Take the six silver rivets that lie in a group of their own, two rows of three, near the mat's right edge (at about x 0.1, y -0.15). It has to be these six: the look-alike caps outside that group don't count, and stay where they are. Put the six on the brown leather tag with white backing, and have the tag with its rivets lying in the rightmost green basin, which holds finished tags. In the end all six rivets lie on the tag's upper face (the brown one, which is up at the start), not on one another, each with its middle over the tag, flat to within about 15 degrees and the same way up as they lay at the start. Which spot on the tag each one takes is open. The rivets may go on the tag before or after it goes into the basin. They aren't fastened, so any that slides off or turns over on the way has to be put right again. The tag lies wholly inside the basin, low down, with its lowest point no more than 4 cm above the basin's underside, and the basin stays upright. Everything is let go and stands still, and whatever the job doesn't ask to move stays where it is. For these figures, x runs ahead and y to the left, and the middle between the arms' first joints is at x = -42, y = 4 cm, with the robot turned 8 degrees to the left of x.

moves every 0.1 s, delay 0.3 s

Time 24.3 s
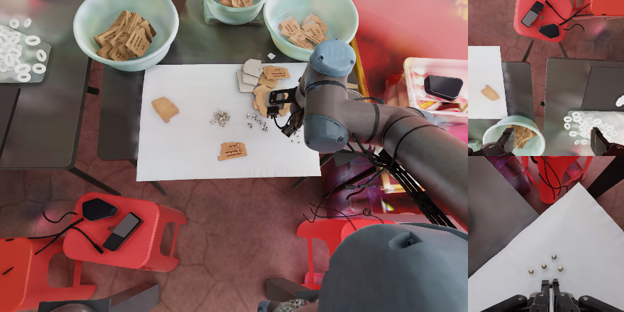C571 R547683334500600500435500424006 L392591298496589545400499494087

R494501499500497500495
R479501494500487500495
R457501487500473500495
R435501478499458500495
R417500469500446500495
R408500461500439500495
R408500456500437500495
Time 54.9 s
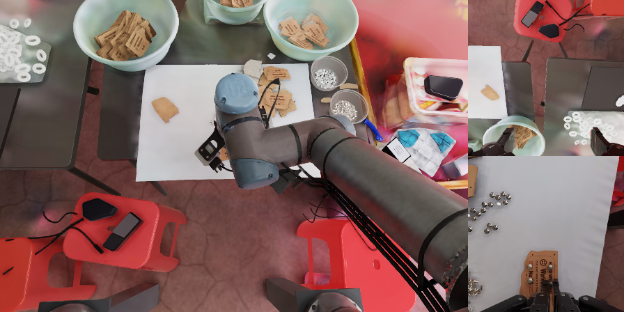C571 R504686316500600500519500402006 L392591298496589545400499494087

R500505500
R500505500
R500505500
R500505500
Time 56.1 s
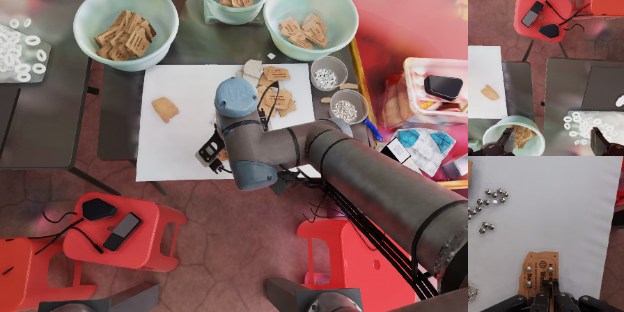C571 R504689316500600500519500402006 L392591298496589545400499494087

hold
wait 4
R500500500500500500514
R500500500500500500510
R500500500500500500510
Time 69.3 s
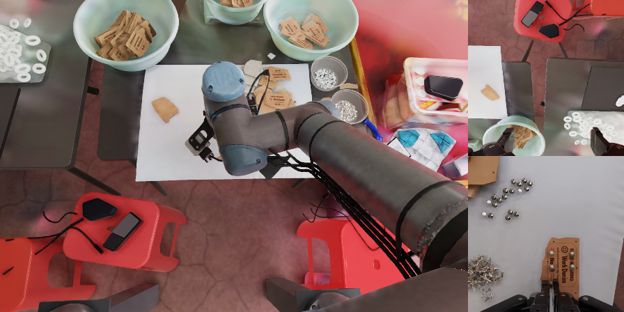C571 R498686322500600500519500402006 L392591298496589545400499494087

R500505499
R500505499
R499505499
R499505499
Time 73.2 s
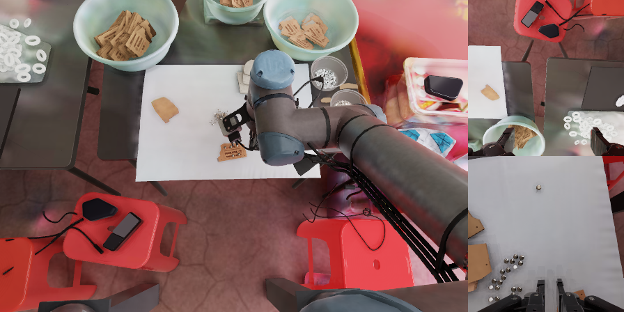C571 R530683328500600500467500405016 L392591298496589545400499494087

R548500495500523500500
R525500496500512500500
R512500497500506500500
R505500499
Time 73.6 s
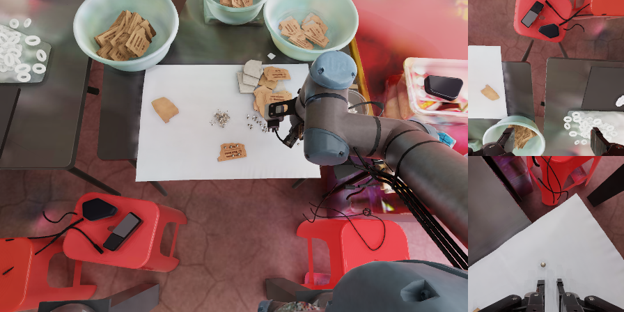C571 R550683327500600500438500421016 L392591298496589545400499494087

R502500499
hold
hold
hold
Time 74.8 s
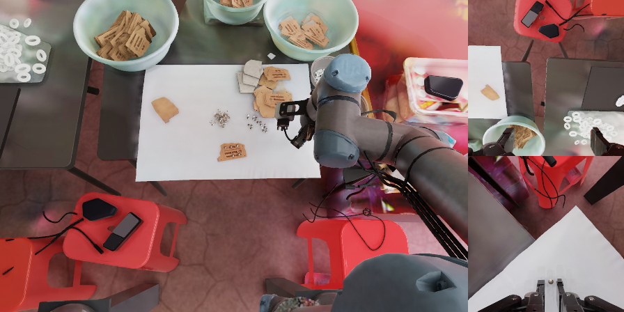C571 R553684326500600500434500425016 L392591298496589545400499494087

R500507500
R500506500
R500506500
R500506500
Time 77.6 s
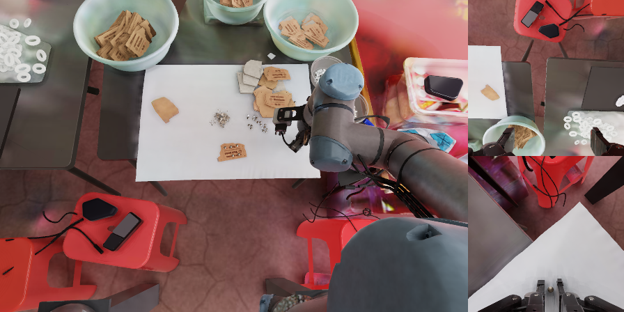C571 R553690326500600500434500425016 L392591298496589545400499494087

R500500499500500500493
R500500499500500500495
R500494499500500500495
R500488499500500500495
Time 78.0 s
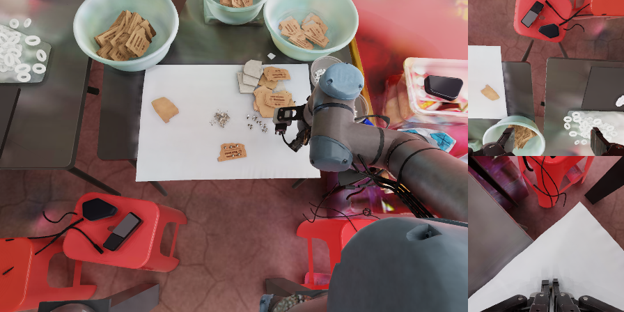C571 R553690326500600500434500425006 L392591298496589545400499494087

R500482499
R500478501
R500479501
R500484501
R500489501
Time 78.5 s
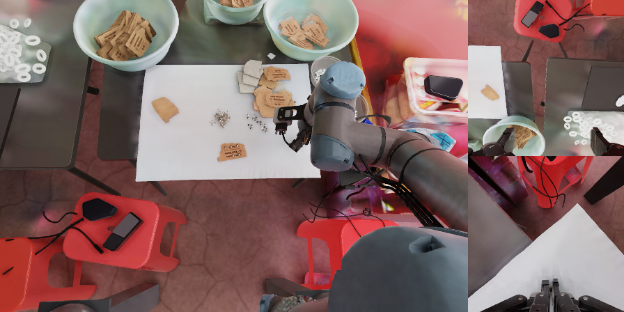C571 R553687326500600500434500425006 L392591298496589545400499494087

R500493501
R500496501
R500498501
hold
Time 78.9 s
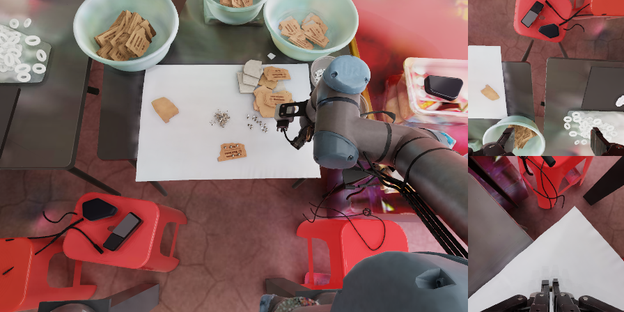C571 R553684326500600500434500425006 L392591298496589545400499494087

hold
hold
hold
R488501500500494500495
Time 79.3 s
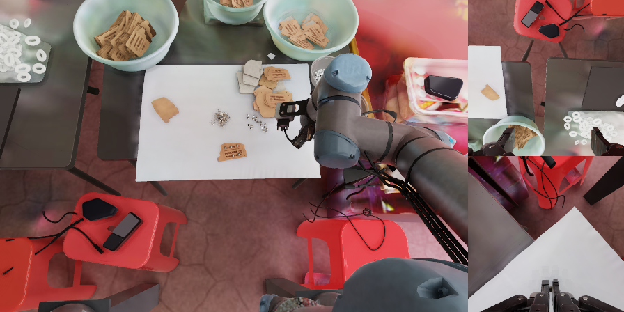C571 R552683326500600500435500424006 L392591298496589545400499494087

R458501499500479500495
R417501494500459500495
R378501484500440500495
R394500484500448500495
R380501472499441500495
R384501464499442499495
R398501464499449499495
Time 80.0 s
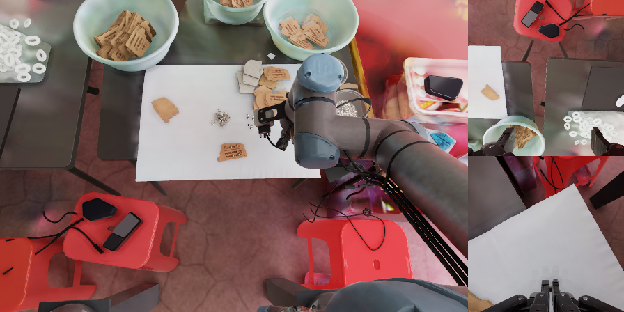C571 R532683325500600501464500407006 L392591298496589545400499494087

R426501471500463499495
R454501480500477500495
R476501488500487500495
R489501494500494500495
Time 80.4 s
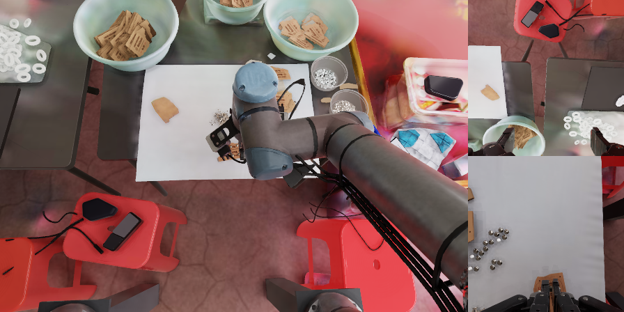C571 R506683318500600500508500400006 L392591298496589545400499494087

R495501497500497500495
R498501499
hold
hold
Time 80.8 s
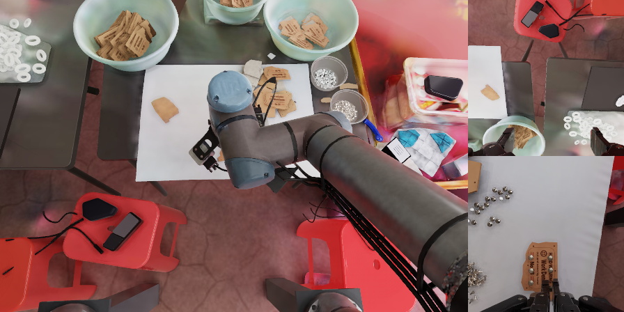C571 R500683315500600500518500402006 L392591298496589545400499494087

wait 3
R500502500
R500504500
R500506500
R500507500
R501507499
R501507499
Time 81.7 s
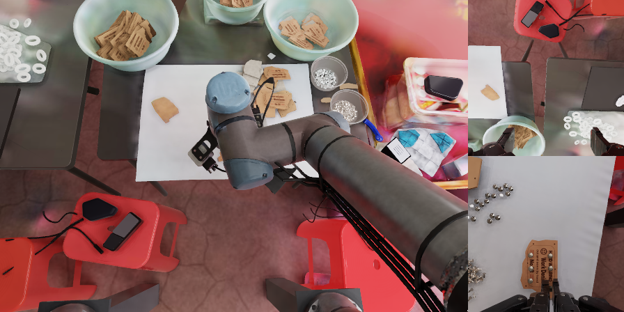C571 R500684316500600500519500402006 L392591298496589545400499494087

R501506499
R501506499
R500505499
R500505499
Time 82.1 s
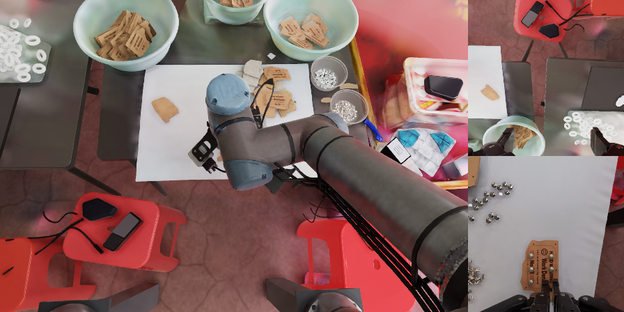C571 R500685316500600500519500402006 L392591298496589545400499494087

R500505499
R500505499
R500505498
R500505498
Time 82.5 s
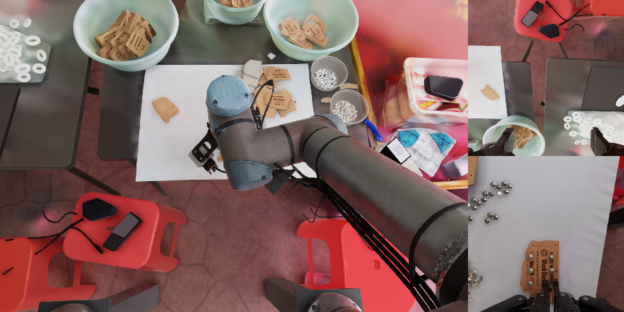C571 R500686316500600500519500402006 L392591298496589545400499494087

R500505498
R500505499
R500505499
R500505499
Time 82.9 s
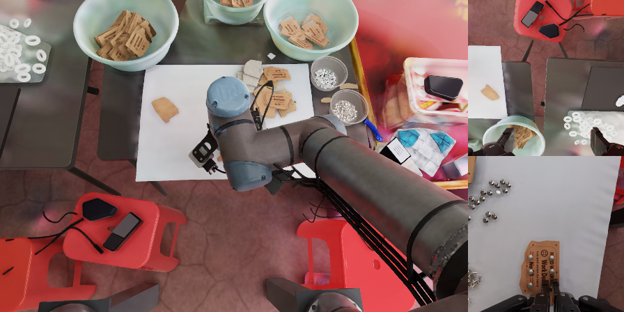C571 R500687316500600500519500402006 L392591298496589545400499494087

R500505499
R500504499
R501503498
R501502498
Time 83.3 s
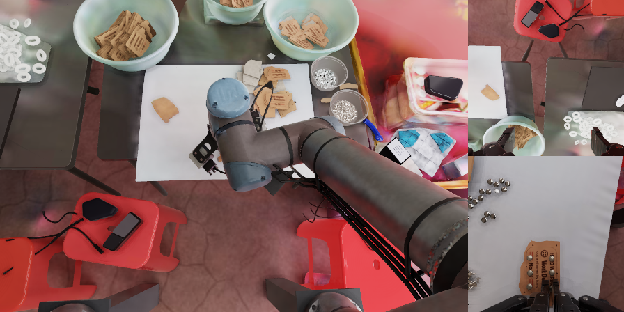C571 R500688316500600500519500402006 L392591298496589545400499494087

hold
hold
hold
hold
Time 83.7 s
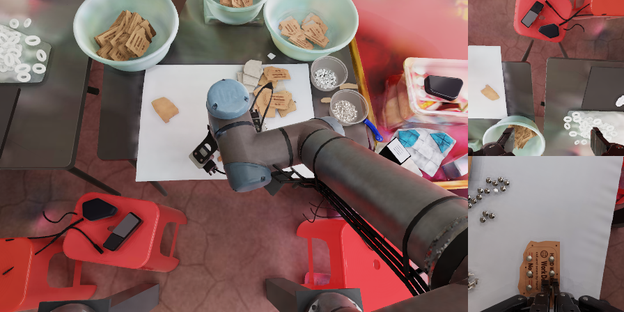C571 R500689315500600500519500402006 L392591298496589545400499494087

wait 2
R499499501500500500514
R499499501500500500510
R499499501500500500510
R499499501500500500510
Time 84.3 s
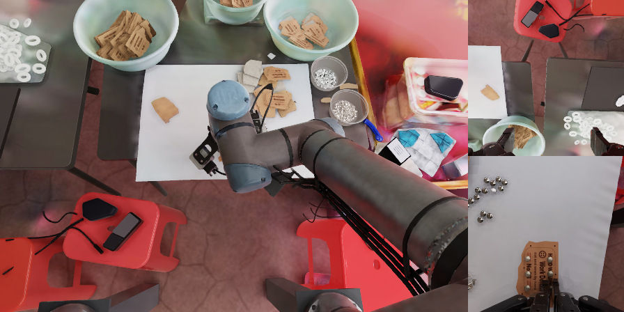C571 R500689315500600500519500402006 L392591298496589545400499494087

R500493501
R500488500
R500482500
R500479500
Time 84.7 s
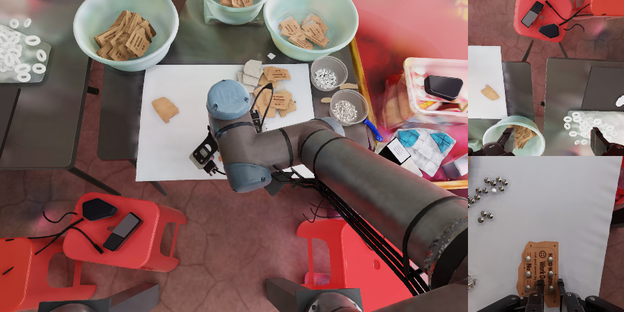C571 R500689315500600500519500402016 L392591298496589545400499494087

R500483500
R500488500
R500493500
R500496500
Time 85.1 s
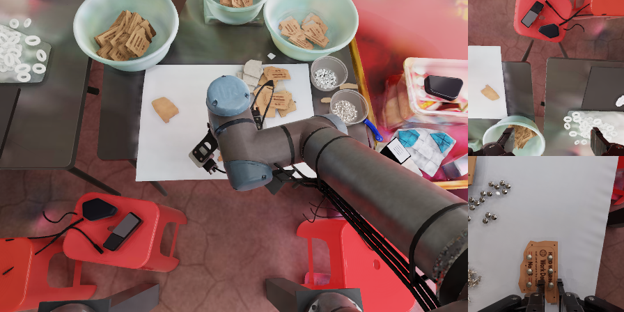C571 R500685315500600500519500402016 L392591298496589545400499494087

hold
hold
hold
hold
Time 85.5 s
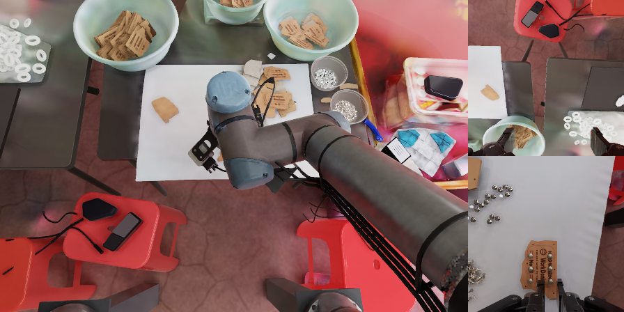C571 R500683315500600500519500402016 L392591298496589545400499494087

hold
R503503503500500500540
R505504506500500500540
R508505509500500500540
R509505510500500500540
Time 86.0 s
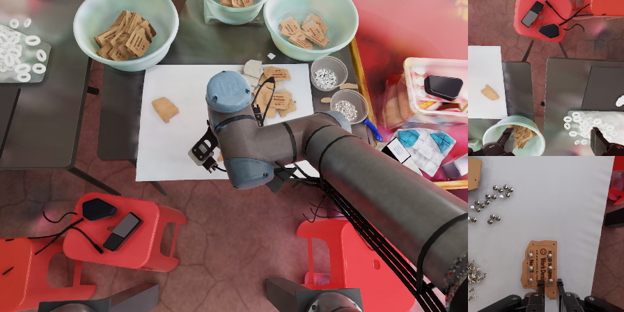C571 R500683316500600500519500402016 L392591298496589545400499494087

R509505511500500500538
R509505510500500500523
R508504510500500500509
R507504508500500500509
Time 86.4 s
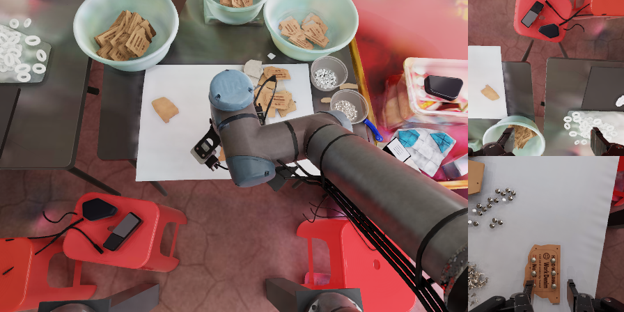C571 R502684318500600500519500402056 L392591298496589545400499494087

R505505506
R504506504
R502507503
R502507502
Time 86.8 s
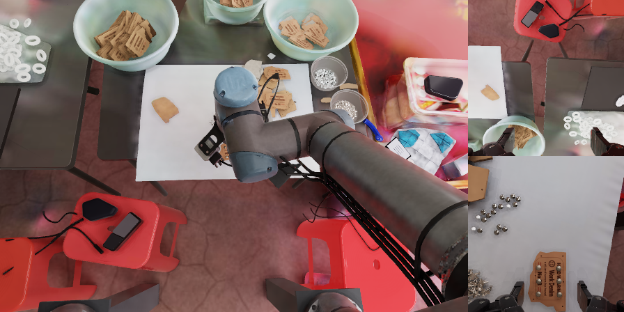C571 R504685319500600500519500402064 L392591298496589545400499494087

R501507501
R501507500
R501507499
R501507499
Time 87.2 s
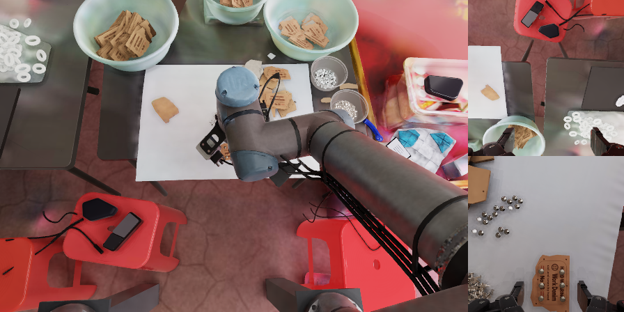C571 R504686320500600501519501402064 L392591298496589545400499494087

R501506499
R501506499
R501506499
R500506499
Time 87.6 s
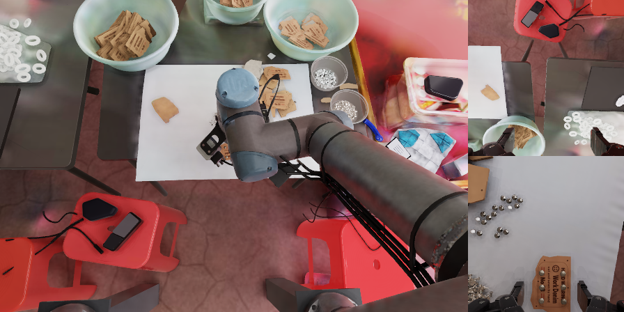C571 R504687320500600501519501402064 L392591298496589545400499494087

R500506499
R500506499
R500505499
R501505499
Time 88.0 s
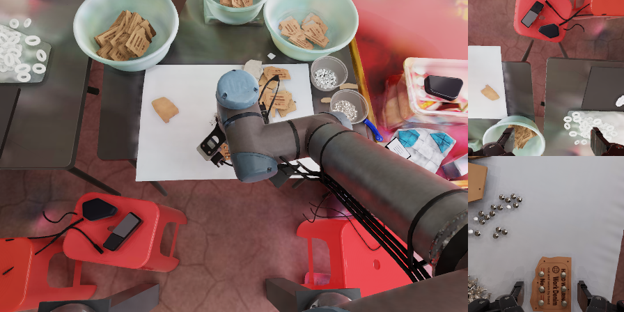C571 R504688320500600501519501402064 L392591298496589545400499494087

R501505499
R501505499
R500504499
R500503499
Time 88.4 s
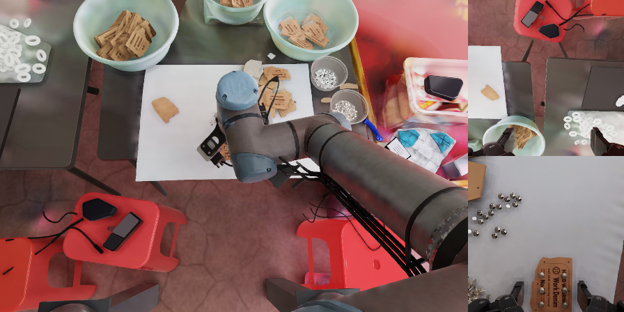C571 R504689320500600501519501402064 L392591298496589545400499494087

R500502499
R500502499
hold
hold
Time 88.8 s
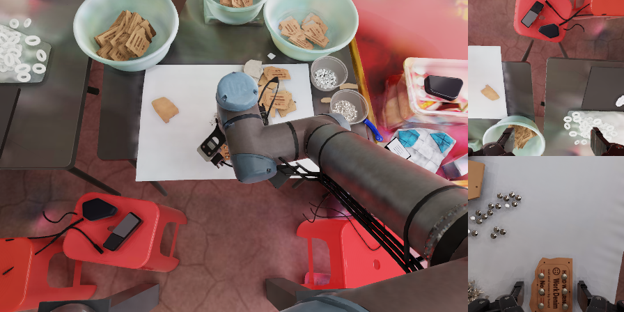C571 R504690320500600500519500402064 L392591298496589545400499494087

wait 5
R500499500500500500460
R500500500500500500460
R500499500500500500460
hold
R501499500500500500460
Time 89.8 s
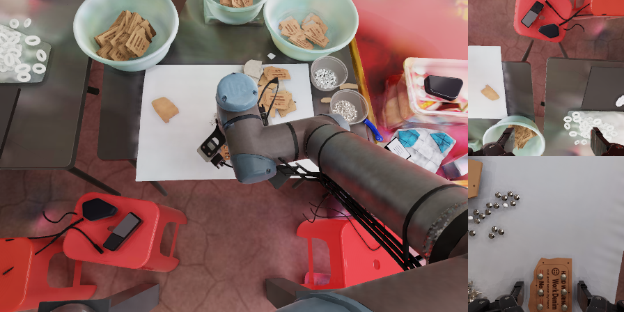C571 R504690320500600500519500402064 L392591298496589545400499494087

R501500500500500500460
R501500500500500500460
R500500500500500500460
R500494500
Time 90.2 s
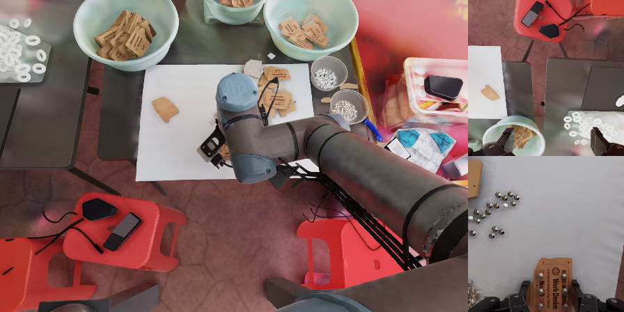C571 R504690320500600500519500402050 L392591298496589545400499494087

R500488500
R500482500
R500478501
R500476502
R500475502
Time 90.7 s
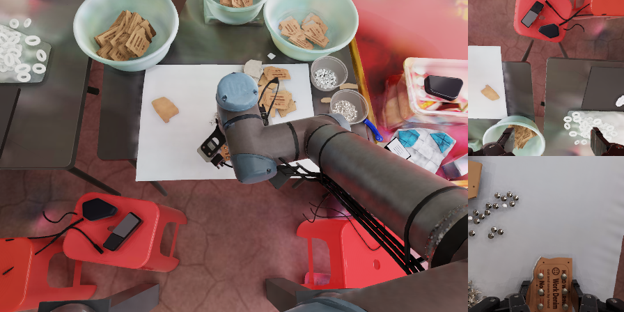C571 R504688320500600500519500402050 L392591298496589545400499494087

R500476502
R500482501
R499488501
R499493501
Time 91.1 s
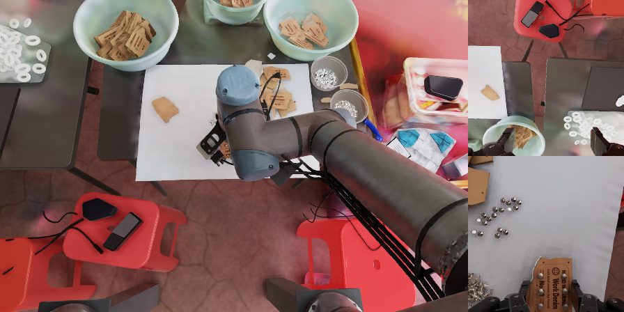C571 R505683320500600500519500402050 L392591298496589545400499494087

R499496501
R499498501
R499498501
R499499501
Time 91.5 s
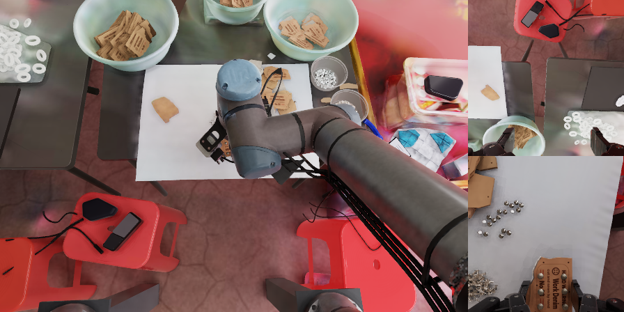C571 R505681320500600500519500402050 L392591298496589545400499494087

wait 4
R501500503
R502498512500501500490
R503494525500502500490
R506491542499504500490
R509487559499506500490
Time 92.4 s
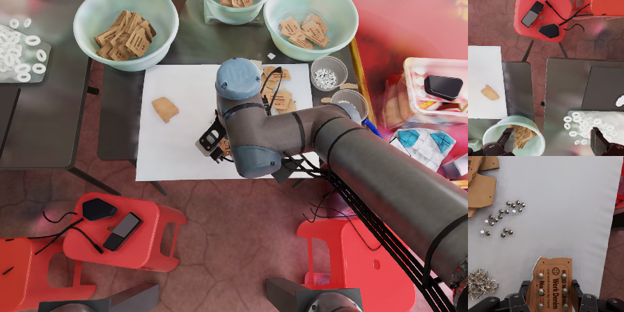C571 R504680320500600501519501402050 L392591298496589545400499494087

R513483575499508500490
R517480589499509500490
R523477601500511500490
R530475610500512500490
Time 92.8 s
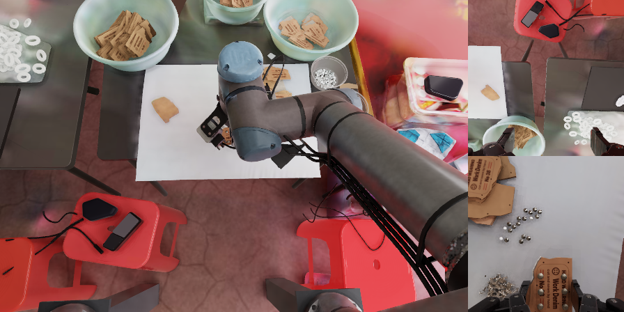C571 R506677331500600500516500401050 L392591298496589545400499494087

R538474616500513500490
R546474618500514500490
R553475618499514500490
R543482589499511500490
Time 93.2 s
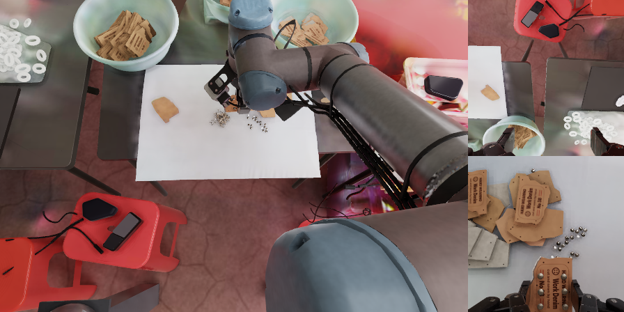C571 R513670360500600500505500400050 L392591298496589545400499494087

R548483586499511500490
R553484583499511500490
R562483586500513500490
R569483585500513500490
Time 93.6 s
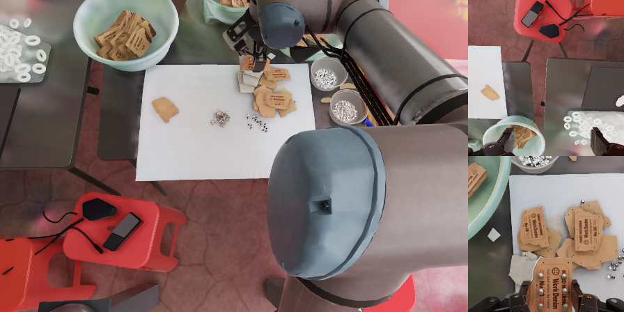C571 R523665382500600500496500400050 L392591298496589545400499494087

R573484580500514500490
R574487572500513500490
R572489563499512500490
R568492553499511500490
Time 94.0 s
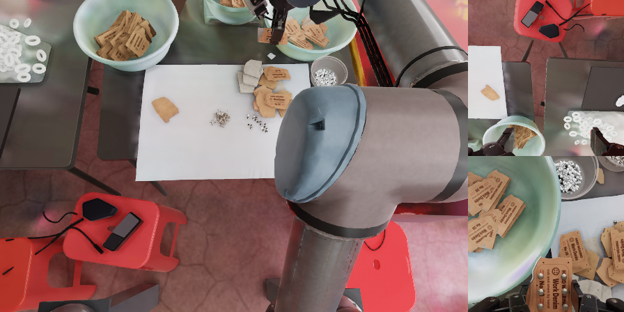C571 R538661402500600500486500401050 L392591298496589545400499494087

R561494543499510500490
R553496533499509500490
R544498524500507500490
R532499516500505500490
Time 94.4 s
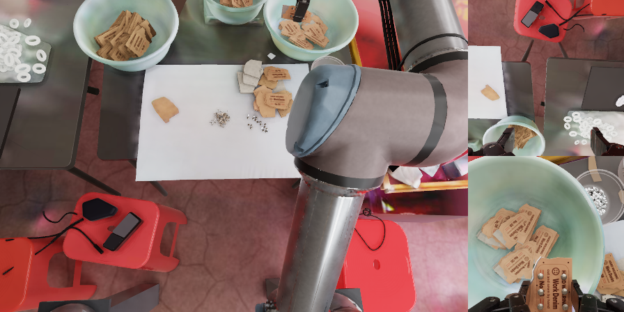C571 R555657417500600500476500403050 L392591298496589545400499494087

R521500509500503500490
R513501505
R507502502
R504503501
